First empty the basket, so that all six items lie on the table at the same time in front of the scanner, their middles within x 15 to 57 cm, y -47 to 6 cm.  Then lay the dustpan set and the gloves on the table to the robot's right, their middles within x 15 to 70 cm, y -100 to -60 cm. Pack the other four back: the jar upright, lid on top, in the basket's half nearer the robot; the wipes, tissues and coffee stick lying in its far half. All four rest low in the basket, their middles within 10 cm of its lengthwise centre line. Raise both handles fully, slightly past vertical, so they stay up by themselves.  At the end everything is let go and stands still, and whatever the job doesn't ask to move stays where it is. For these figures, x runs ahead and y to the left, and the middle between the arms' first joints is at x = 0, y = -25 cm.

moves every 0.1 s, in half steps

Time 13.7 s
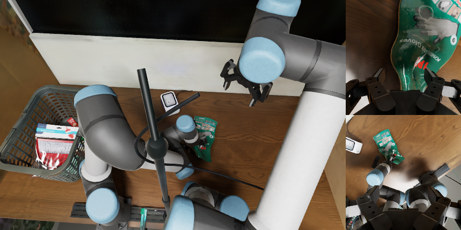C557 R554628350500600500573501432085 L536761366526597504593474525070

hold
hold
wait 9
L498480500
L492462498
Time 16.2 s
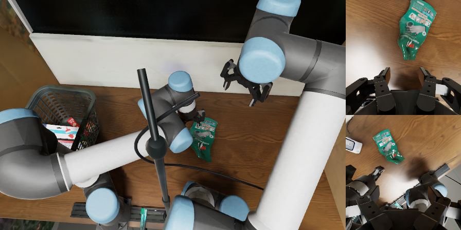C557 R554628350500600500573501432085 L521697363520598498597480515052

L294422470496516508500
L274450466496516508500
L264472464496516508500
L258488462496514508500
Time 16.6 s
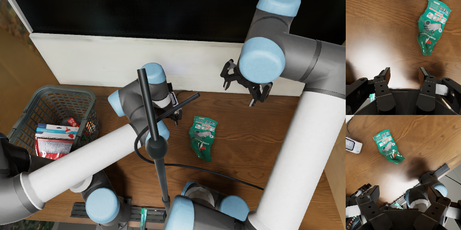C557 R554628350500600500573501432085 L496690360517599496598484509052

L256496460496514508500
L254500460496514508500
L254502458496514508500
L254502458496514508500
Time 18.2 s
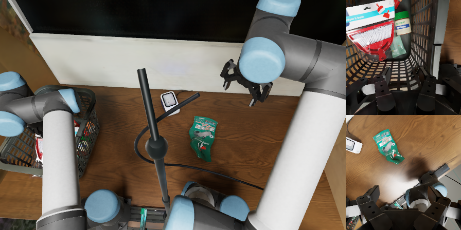C557 R554628350500600500573501432085 L379691342501599487599497485052

L324586467498510506500
L348622473498506504500
L390664479
L428698485
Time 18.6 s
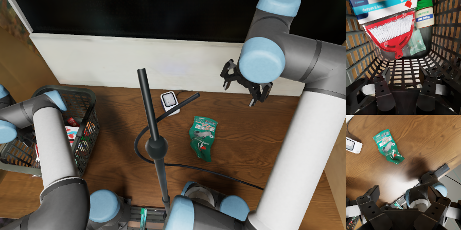C557 R554628350500600500573501432085 L361704340499599486598499481052

L458700488
L480692490
L490654492
L496620492
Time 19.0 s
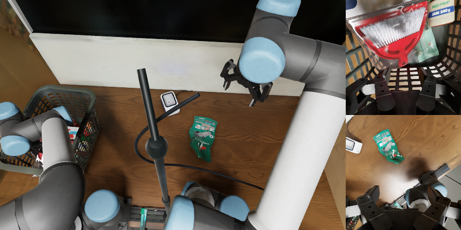C557 R554628350500600500573501432085 L357726339498599486598499481052

L498578494
L500546494
L500526496
L500514496
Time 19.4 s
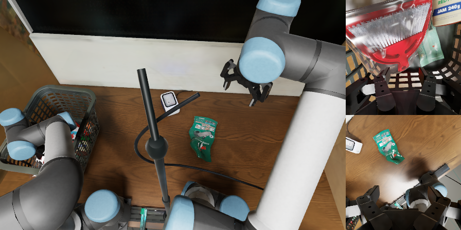C557 R554628350500600500573501432085 L357733339498599486598499481052

L498508496
L498504496
L498502496
hold
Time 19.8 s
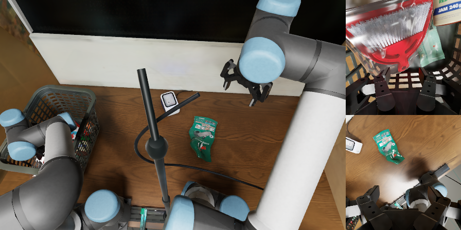C557 R554628350500600500573501432085 L357734338498599486598499481052

hold
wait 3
L498516496500500498500
L494532490498500496500
L484566478498500490500
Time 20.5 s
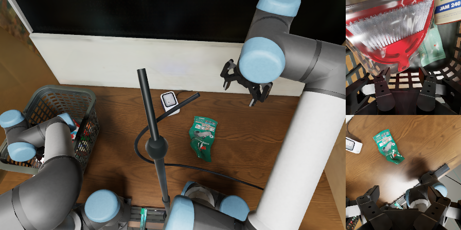C557 R554628350500600500573501432085 L356736338499599486598498481052

L478594466496498486500
L480602464496498486500
L484602466496498486500
L492594472494498490500
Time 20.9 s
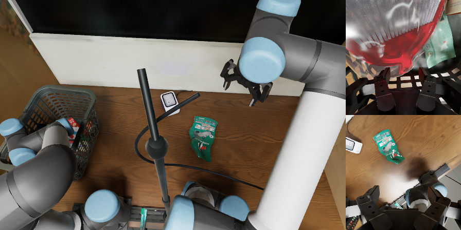C557 R554628350500600500573501432085 L354747334504599484598493482052

L498588478494498492500
L502574482494500494500
L504564486496500496500
L502546492
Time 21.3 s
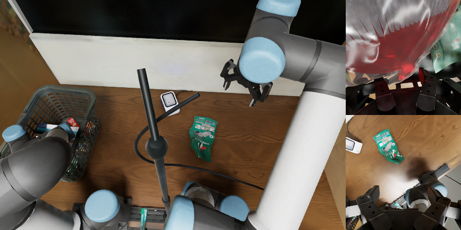C557 R554628350500600500573501432085 L353756331507598482598490483052

L502530494
L502516498498500500460
L500508500498500500460
L500504500500500500460
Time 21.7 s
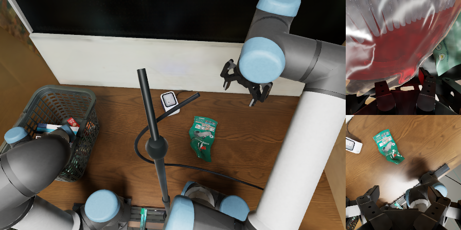C557 R554628350500600500573501432085 L354759331508598481598489483044

hold
L500500502500500500463
L502500502500500500464
L502500502500500500464
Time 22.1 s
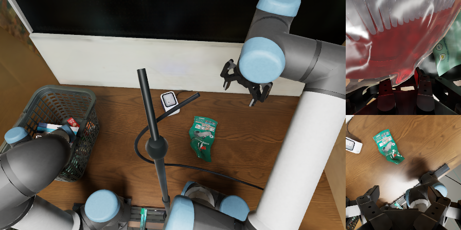C557 R554628350500600500573501432085 L354759331507598481598489483036

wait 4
L504486502
L506474502
L510448504
L512426508
L512424508
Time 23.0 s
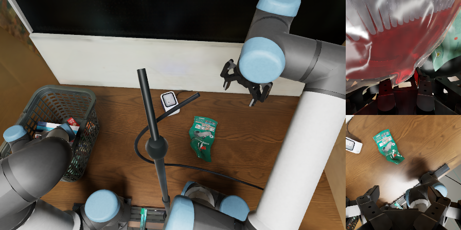C557 R554628350500600500573501432085 L355755330508598480598489483036

L510430510
L508450508
L504466508
L502478506
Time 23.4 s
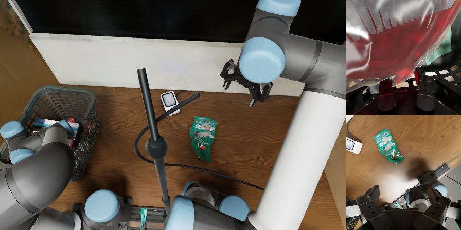C557 R554628350500600500573501432085 L356749331508598480598489483036

L502486506
L500490506
L500492506
L500494506
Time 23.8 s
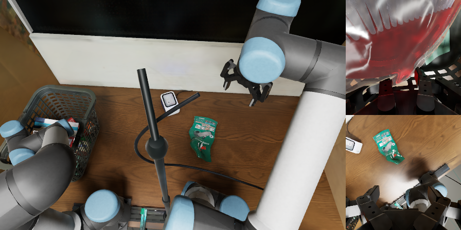C557 R554628350500600500573501432085 L356748331508598480598489483036

L500496504
hold
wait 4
L502482500
L502462500
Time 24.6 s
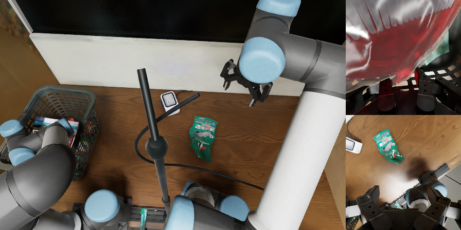C557 R554628350500600500573501432085 L356747332507598481598489483036

L506410502
L510362502
L512316504
L516286504
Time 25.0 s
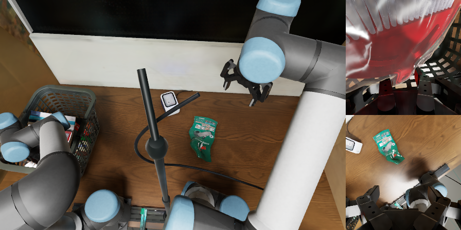C557 R554628350500600500573501432085 L357732332507598481598489483036

L518266504
L520256504
L534258504
L548262504
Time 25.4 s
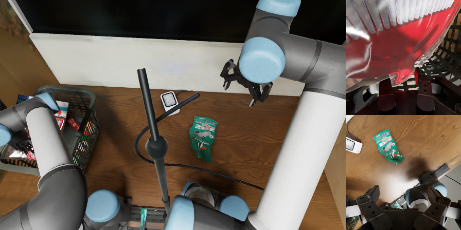C557 R554628350500600500573501432085 L359704333507598481598489483036

L574296505498500498490
L596328507496500496490
L638382511488500490490
L674426515480502484490
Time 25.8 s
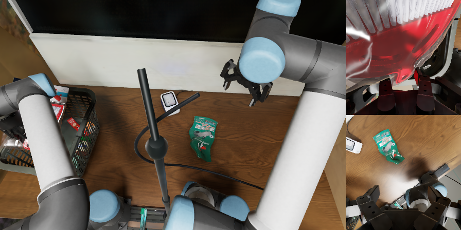C557 R554628350500600500573501432085 L370683334509597479598487483036

L702480516476502482490
L720520516474502480490
L728548516474502480490
L732568514474502480490
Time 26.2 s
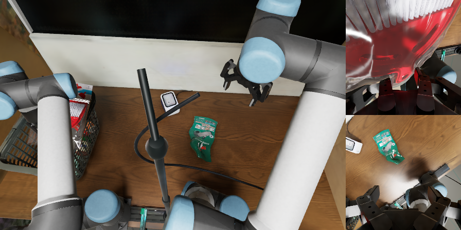C557 R554628350500600500573501432085 L395683337517594470596478484036

L732578514474502480490
L734584512474502480490
L734586512474502480490
L734586512474502480490
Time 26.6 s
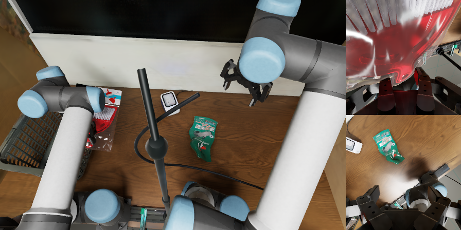C557 R554628350500600500573501432085 L423692340524588460594468486036

L734586512474502482490
L734588514474502482490
L734588514474502482490
L734588514474502482490
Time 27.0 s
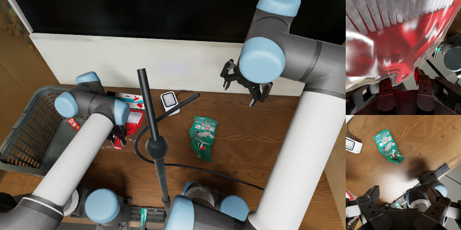C557 R554628350500600500573501432085 L452702343531582451591459489036

L732592512474502480490
L730596512472502480490
L714606510472502480490
L698614510472502480490
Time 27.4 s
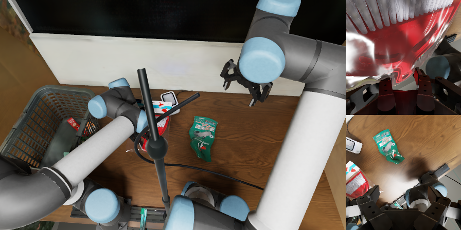C557 R554628350500600500573501432085 L479713345537573443587451493036

L670638507474502482490
L646662505476502484490
L604688501478502486490
L566706499480502488490
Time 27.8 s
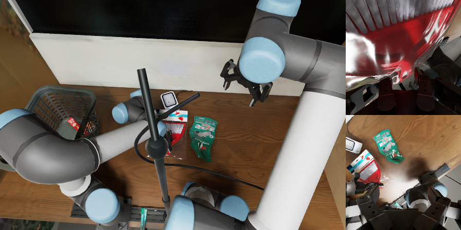C557 R554628350500600500573501432085 L498731346541564436583444497036

L536694496482502490490
L516676494484502492490
L504642494488500496490
L500612494492500498490
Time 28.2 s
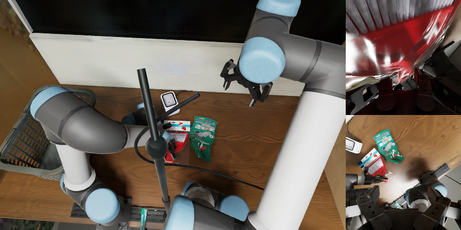C557 R554628350500600500573501432085 L501752346543559431581441500036

L496586496
L496568496
L496546496
L496530496
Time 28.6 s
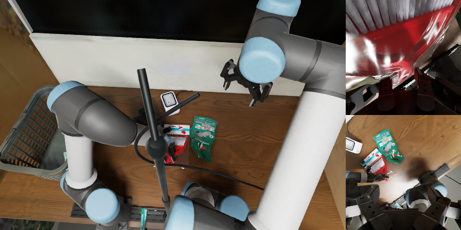C557 R554628350500600500573501432085 L501760346543558431581441501036

L496518496500500500523
L496510498500500500523
L496508498500500500523
L496506498498500500523
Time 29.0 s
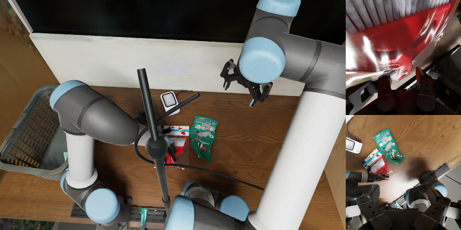C557 R554628350500600500573501432085 L501762346543558431581441501049

L496504498498500500517
hold
hold
hold
